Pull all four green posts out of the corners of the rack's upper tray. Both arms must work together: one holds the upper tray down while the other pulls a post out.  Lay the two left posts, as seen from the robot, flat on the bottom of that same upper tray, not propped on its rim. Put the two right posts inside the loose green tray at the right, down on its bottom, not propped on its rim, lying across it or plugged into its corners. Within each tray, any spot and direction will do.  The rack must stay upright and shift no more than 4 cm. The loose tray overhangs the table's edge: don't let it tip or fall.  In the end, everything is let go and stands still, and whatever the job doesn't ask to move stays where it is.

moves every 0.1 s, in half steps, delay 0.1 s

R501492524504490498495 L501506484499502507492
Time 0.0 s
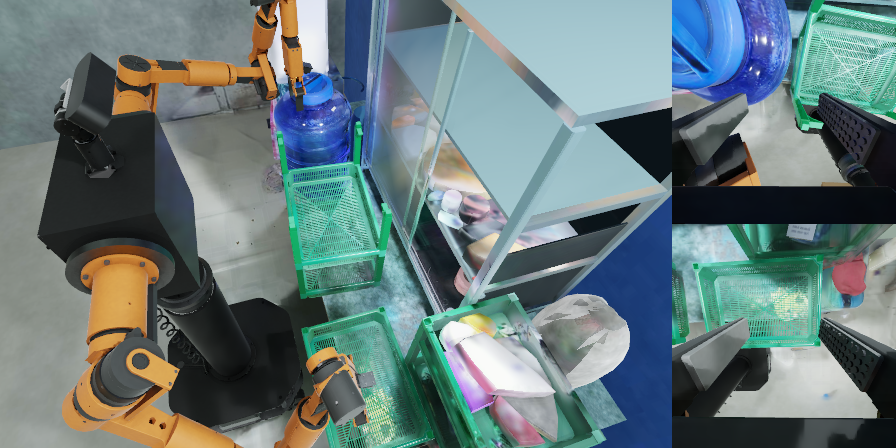C553 R514731306522597508524502403072e477719271 L469678501500600500532500405073e440660527

R499486550505480497494 L501514468497504515492
R500476581510468493484 L500528448492508527477e510488493
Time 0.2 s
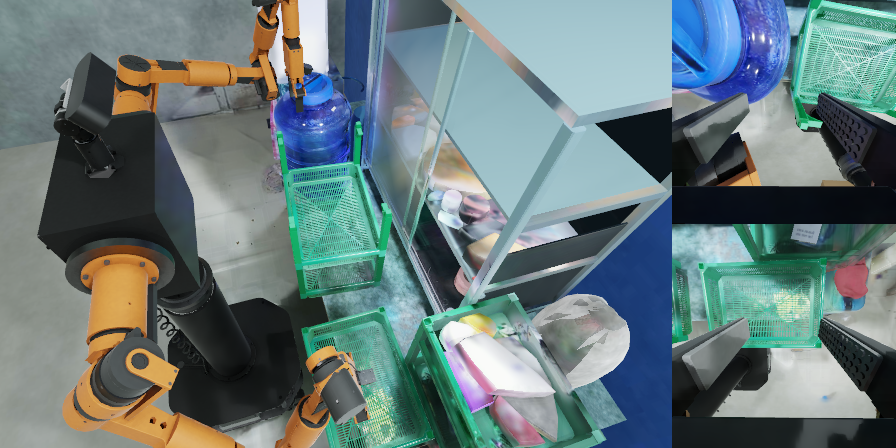C553 R514730309523597510529504404070e478718273 L469678499496600499531501405068e441659527

R499468606515458490488e523488535 L499542433489512535483e515490485
R499466618515454490481e525484534 L493564443489512540480
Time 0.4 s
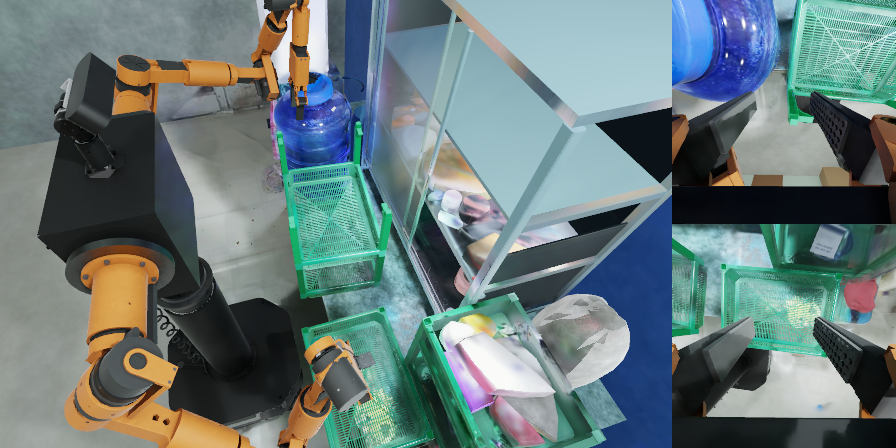C553 R515727319524595518543506410059e480717277 L469681493485599496528501404052e443658525

R498464621515450490489 L487584457488512542492
R498464621517450489482 L487578480490510532494
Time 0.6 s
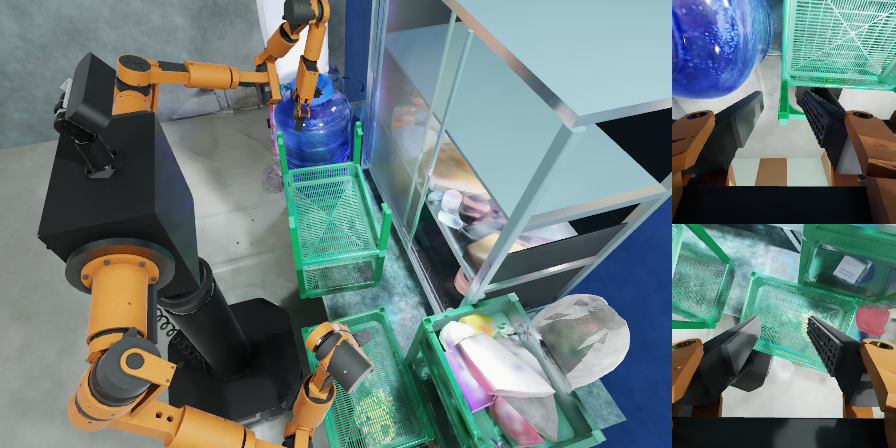C553 R515722331524593528559509420047e483715281 L468688487471595494523501403041e445661521

R496468622517452489489 L488562495495506521500e491524505
R491470622515454490483 L493534499498502510500e490500515
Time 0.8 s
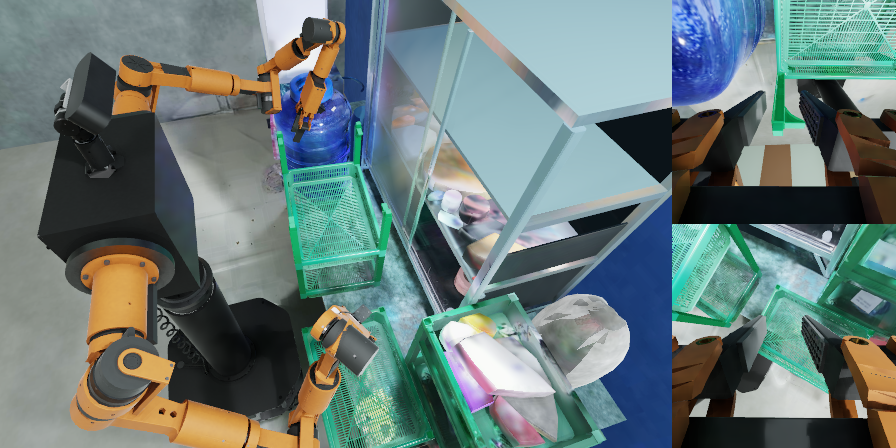C553 R515718344521590538573511433036e485714286 L467696485460592492519500402038e445665519

R490472623515454490490 L497512499
R486476625513456491486 L499504498
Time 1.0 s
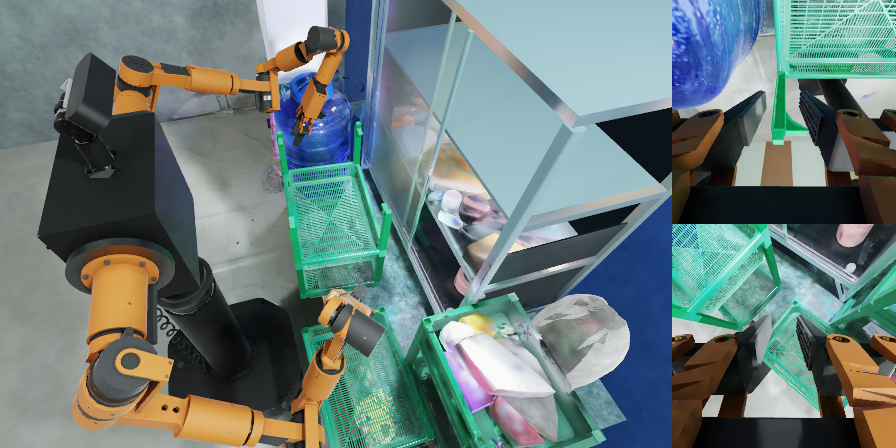C553 R514715358518587547585511448025e486713292 L466699486458591492519500402038e445665521

R483480624513458491492 L499504498
R478484622513462491490 L498504501
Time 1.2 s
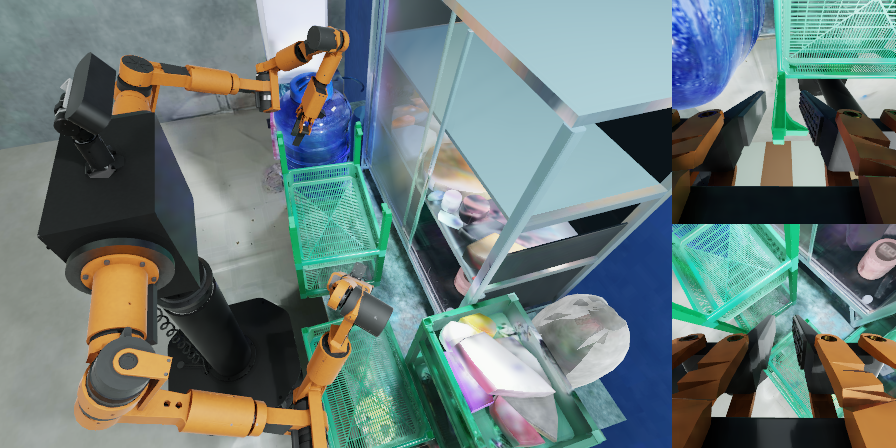C553 R513712371512584554593510464017e487712297 L466699486458591492519500402038e445665521

R474488622511464492495 L498504501e496492509
R467496623510468493495 Le497490508
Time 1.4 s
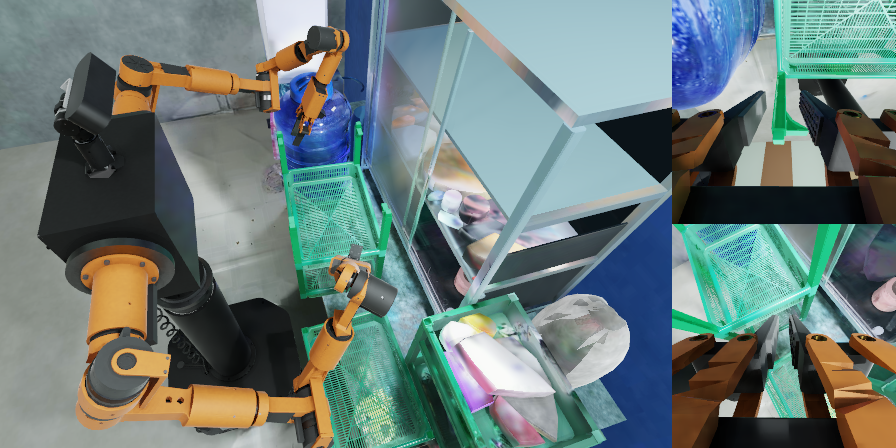C553 R511711384507580559597507478010e487711303 L466699486458590492519500402038e444665521

R462502621509472495500
R455510616507476496495
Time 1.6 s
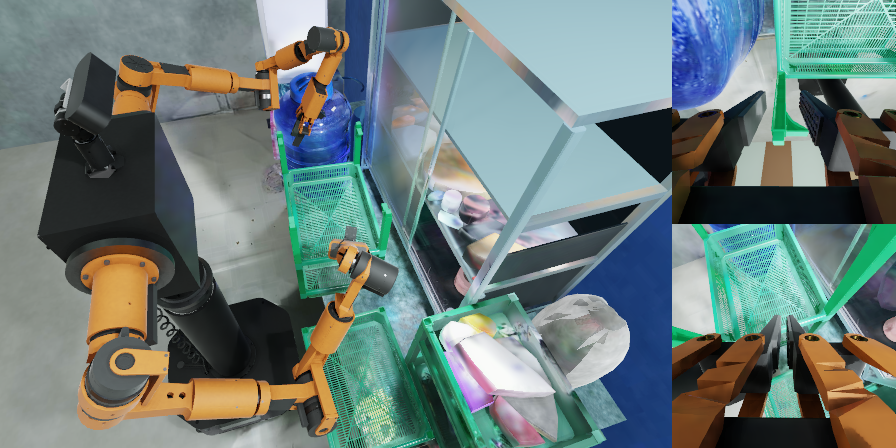C553 R507710397502578563599506490004e486710310 L466699486458590492519500402038e444664522

R451518614504480495500
R448526608504484495500
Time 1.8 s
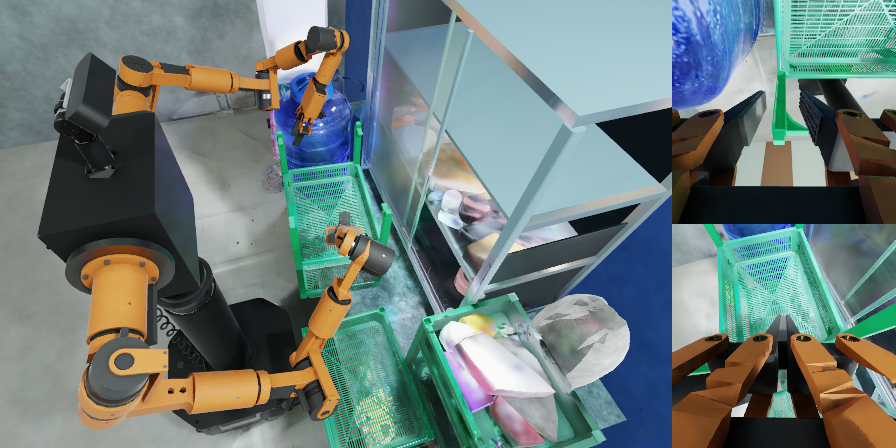C553 R503711410498576565600504499000e484710316 L466699486458590492519500402038e444664522

R446530605505486497500e456510559
R450540598504488498500e458510554
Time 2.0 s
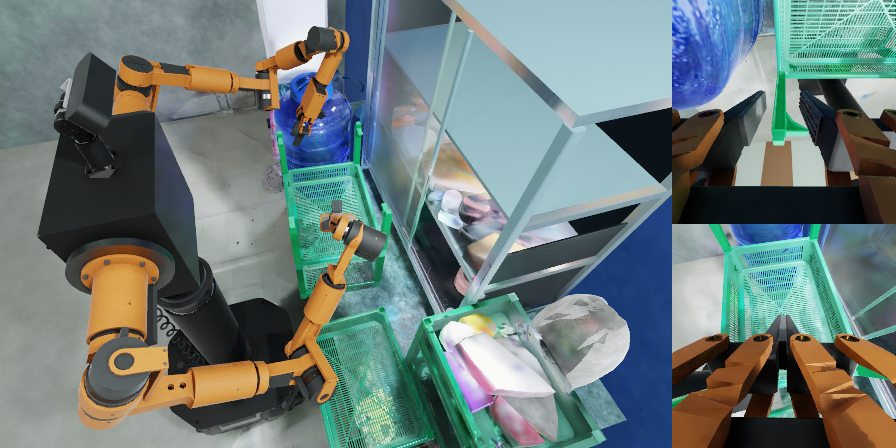C553 R498714422495575566600502505000e481710322 L466699486458590492519500402038e444664522

R453546595504488498500
R460552587502490499500
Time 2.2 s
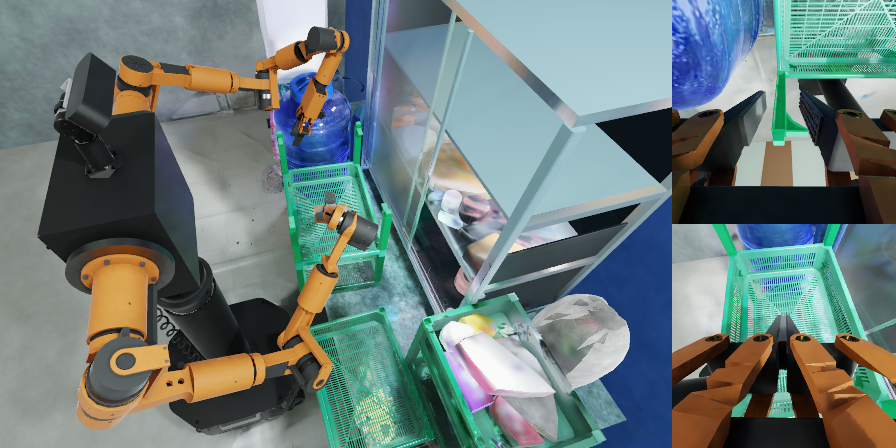C553 R493718432493574567600501510000e477711327 L466699486458590492519500402038e444664522

R465558579502494499500
R473566568502494499500
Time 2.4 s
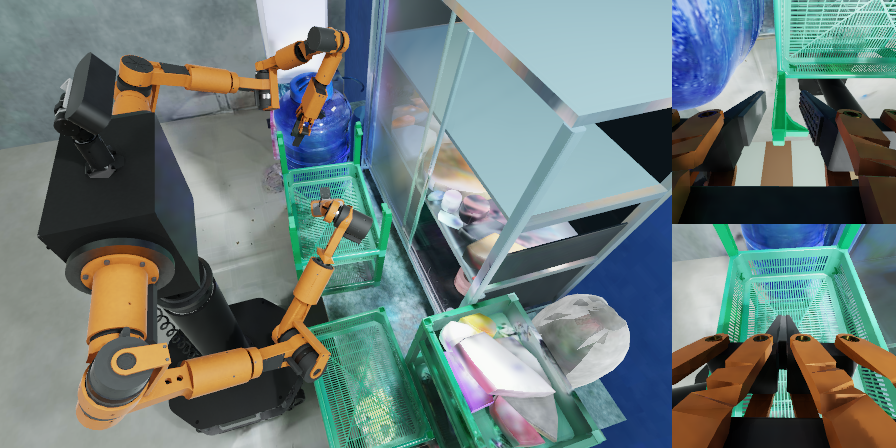C553 R490724441491573567599500513000e473712331 L466699486458590492519500402038e444664522

R477572559
R485564544e491504505
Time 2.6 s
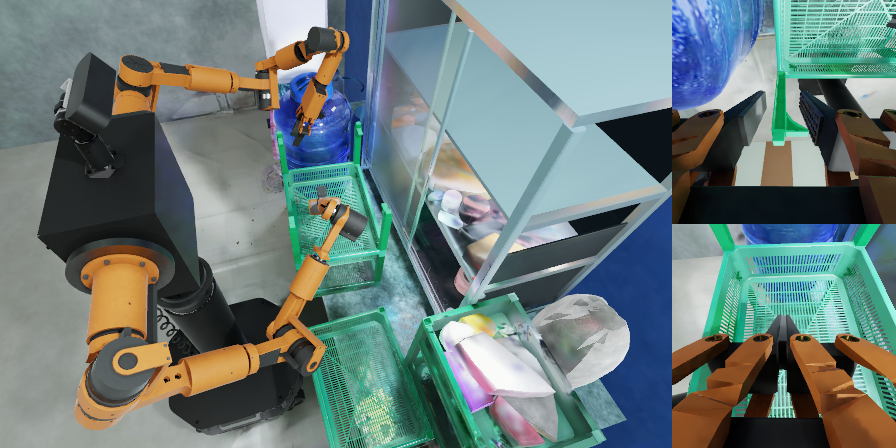C553 R488731448490573568599500515000e470713333 L466699486458590492519500402038e444664522

R487554532e499502498
R492530515
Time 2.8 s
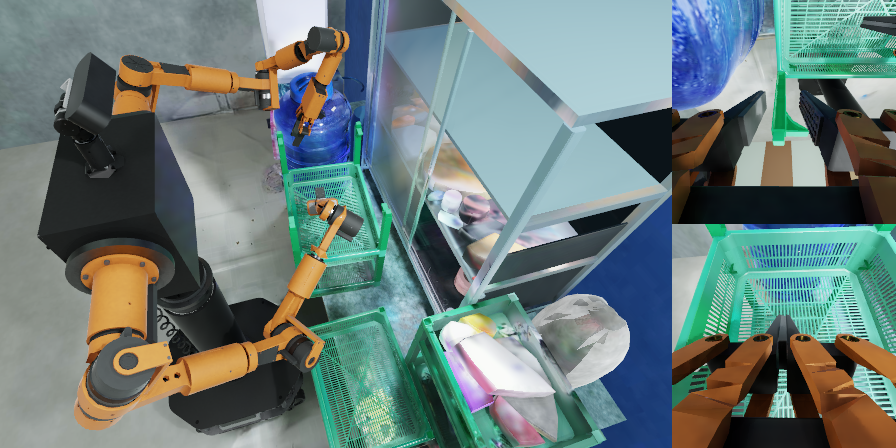C553 R486737453490573568599500515000e469713334 L466699486458590492519500402038e444664522

R495508503
R496502500
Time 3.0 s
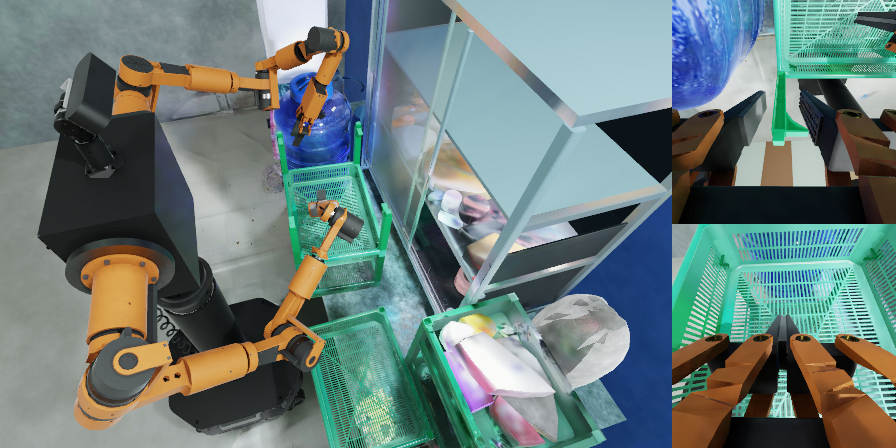C553 R486740454490574567599501514000e469713333 L466699486458590492519500402038e444664522

R496502502
R496502502
R496502500
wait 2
R498510501 L486508498498500505500
R498520501 L471516497497498511500
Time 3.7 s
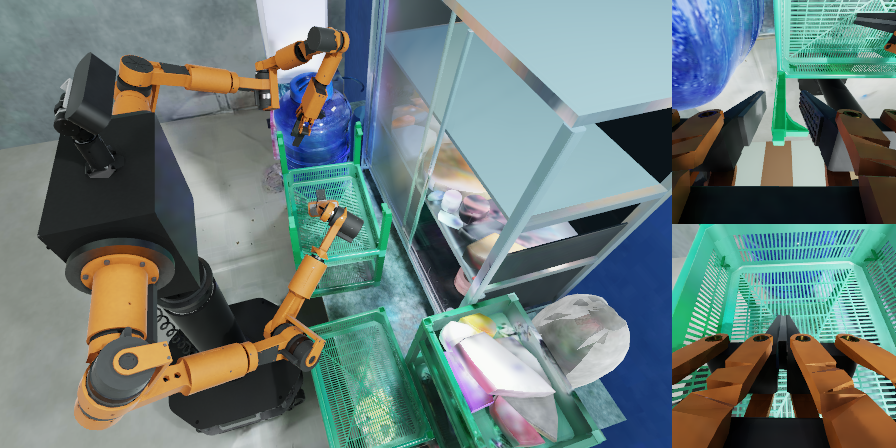C553 R486740454490573567599501515000e469713334 L466699486457590492518500402038e444665522

R498522501 L464522496498498513500
R499520498 L464522496498500513500
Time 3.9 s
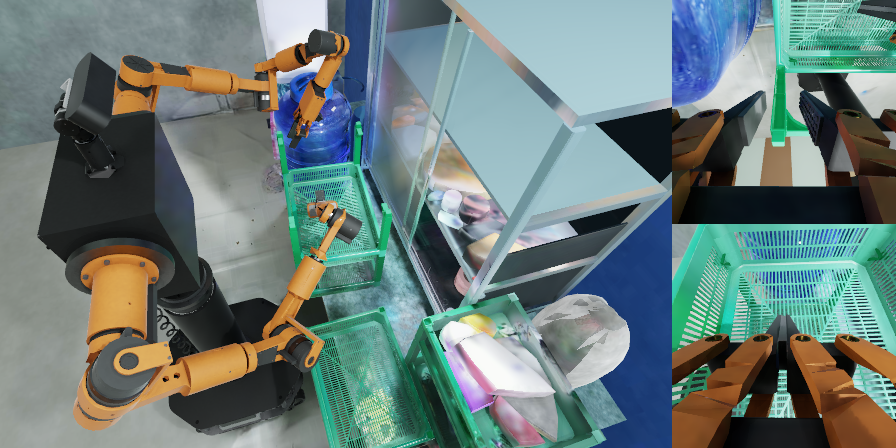C553 R485742454490573568599500515000e468714333 L462701485454588490519499402038e443667523

R497514499e512500489 L467520497499500512494
R500512500e517496489 L468518499498498510494e484506517
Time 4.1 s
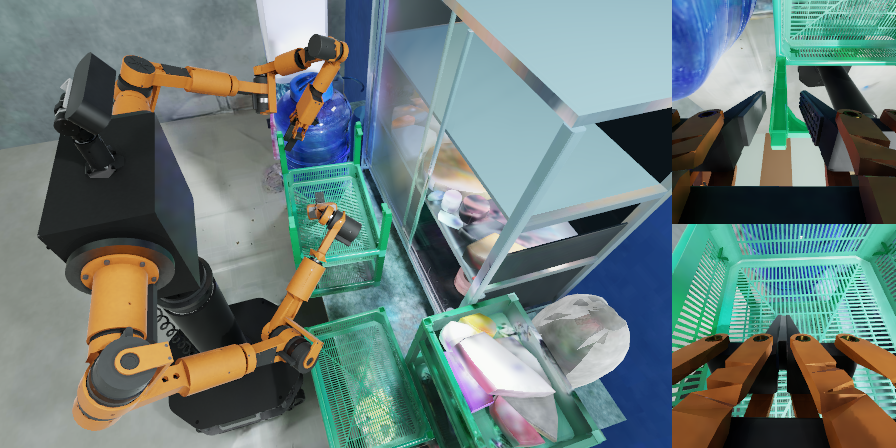C553 R485744454490573567599500515000e468715333 L459703485450586490519500402037e441669524

R503512496 L482510500498500505464e489496517
R502514495 L496502502501500502468
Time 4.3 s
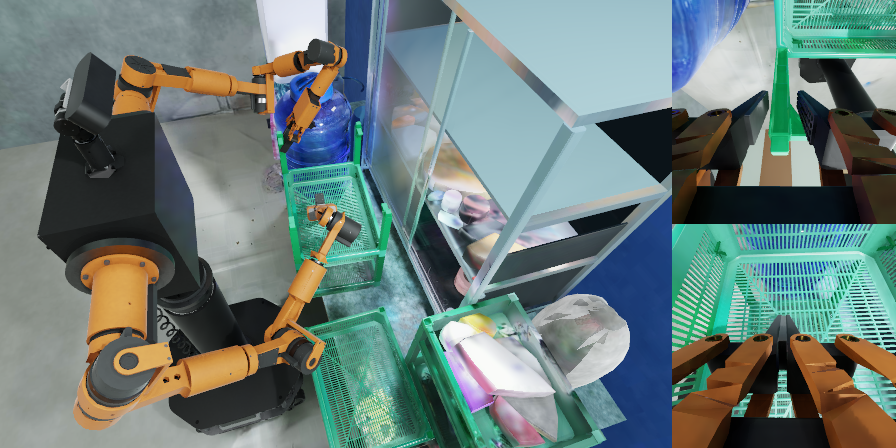C553 R485745454490573567599500515000e470715331 L455705485447584489520500402026e440670525

R500516496 L502500499500500500481
R499518494 L500500500500500500487
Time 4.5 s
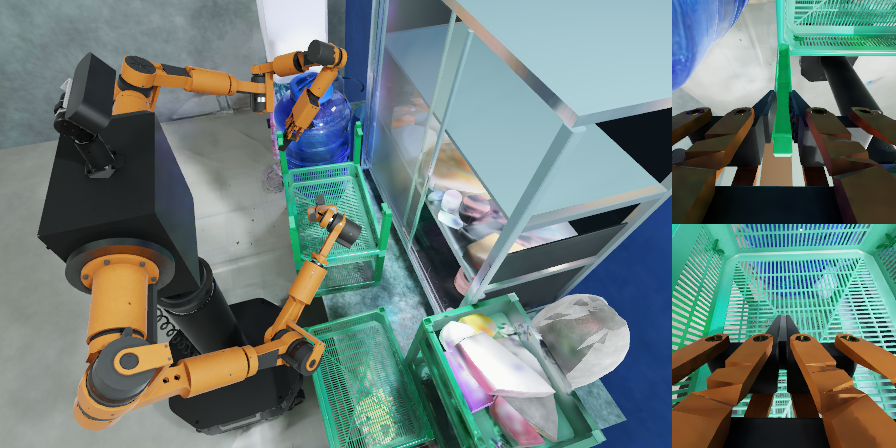C553 R485746454490572568599500515000e469715331 L455705485446584489519500402013e439669526

R501516493e510502485 L500496500500500500488
R501516493e513500486 L502494499500500500488
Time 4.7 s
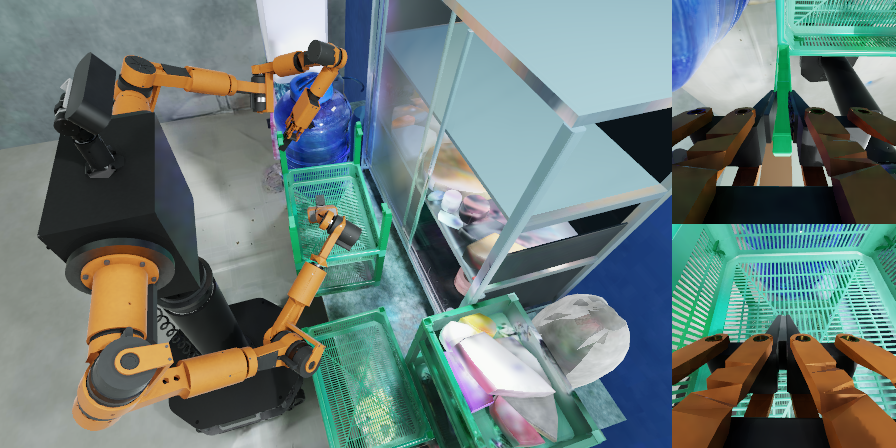C553 R485746454490571569599500515000e470716330 L455705485446584490519500402013e440669526

R501512493 L500490500
R500510496 L500486500
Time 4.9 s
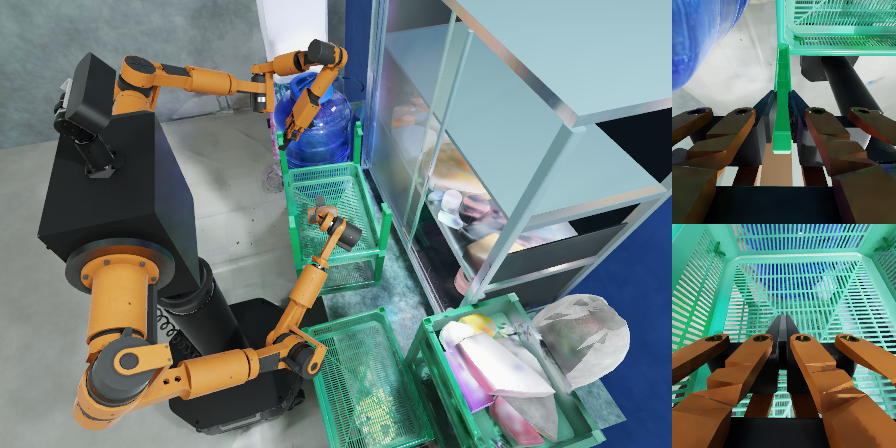C553 R485746455490571570599500515000e471716328 L455705485446584490519500402013e440669526

R500510496 L500478500
R499510494 L500474500500500500485e504474507
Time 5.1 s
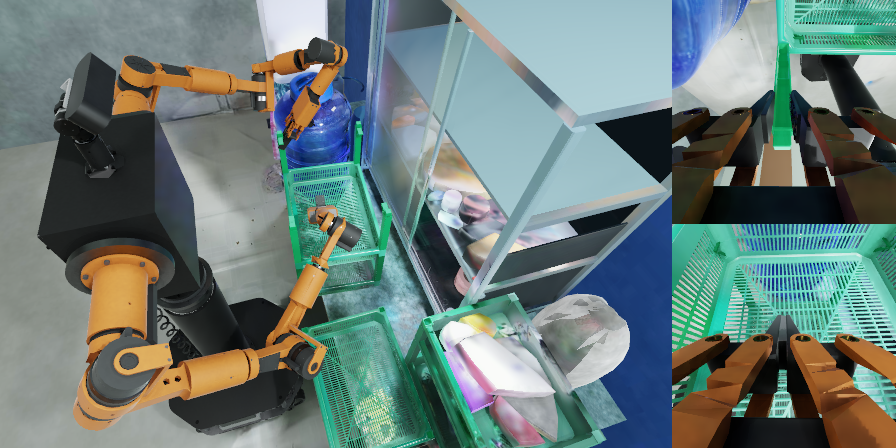C553 R486746455490570570599500515000e471716328 L455703485446583490520501402017e440668526

R498492501 L502466499497500499482e505470506
R500472509e521478514 L500462500499500498482
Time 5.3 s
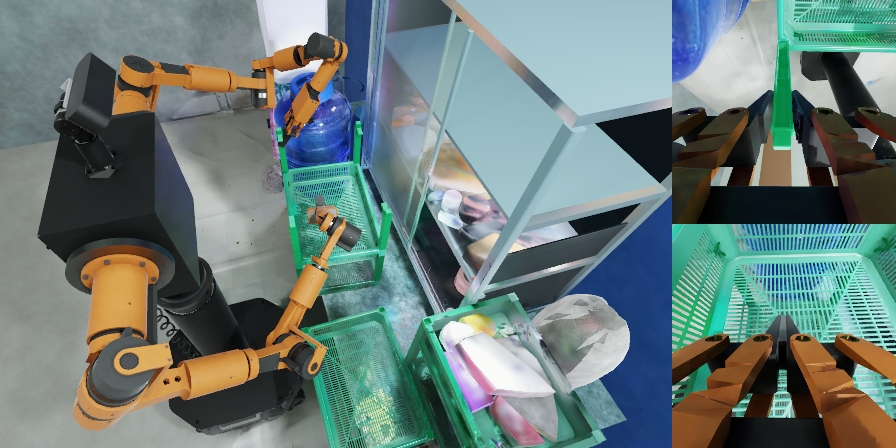C553 R485746455490571570599500515000e471715329 L455700485446584489520500402019e441665526

R500484504e518484509 L500480500500500500482
R503494501 L500496500
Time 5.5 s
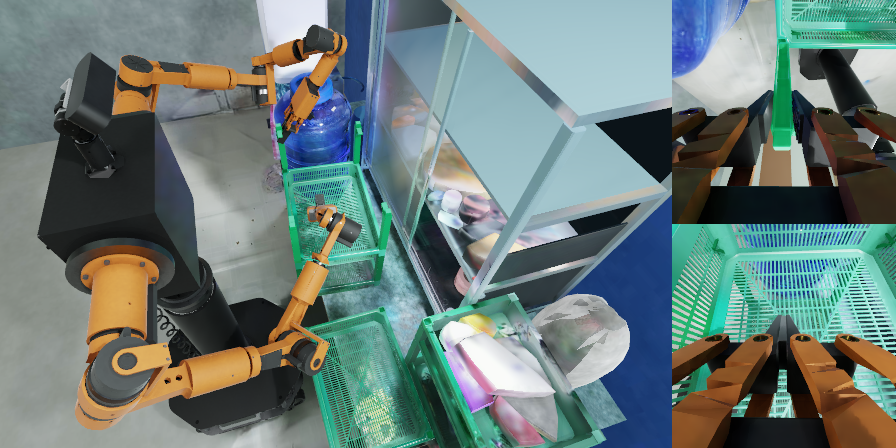C553 R485745454490573568599500515000e472714329 L455696485447584489520500402019e441662527

hold
hold
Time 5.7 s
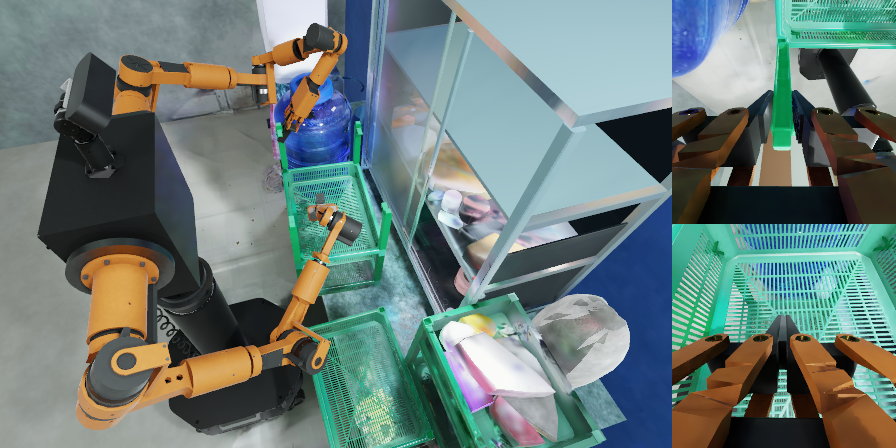C553 R486745454490573568599500515000e473713330 L455696485447584489520500402019e441662526

hold
L523504492503500489508
L545508483506500477500
L568514474507500467500
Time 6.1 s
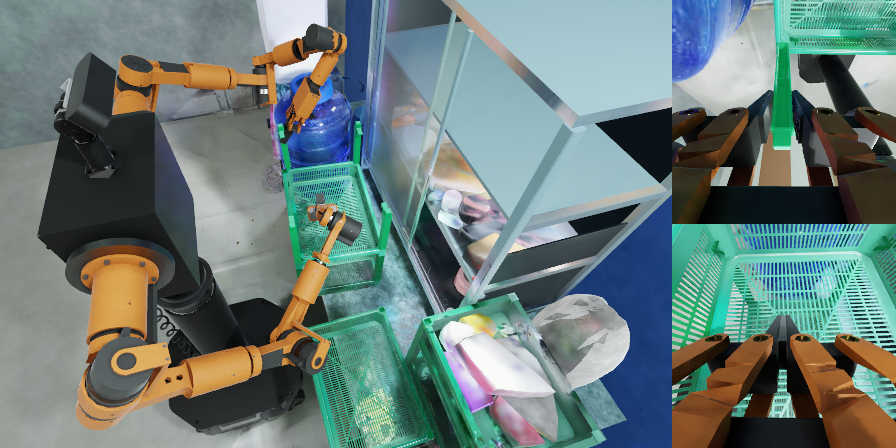C553 R486745454490573568599500515000e473713330 L458697484451587490520500402018e442662525

L583518468509500461500
L586526471508500460500
